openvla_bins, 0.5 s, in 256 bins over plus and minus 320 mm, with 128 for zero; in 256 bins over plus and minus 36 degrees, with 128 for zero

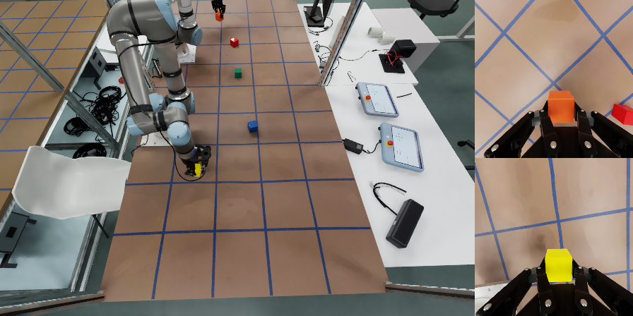R -206 56 1002, 1 49 87, -13 87 -48, 49. L -147 -1158 1678, 1 49 87, 74 58 -33, 49. Camera 1013, -1 -49 -87

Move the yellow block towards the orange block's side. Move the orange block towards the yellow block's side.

156 87 151 127 126 122 24 140 170 104 128 145 159 25
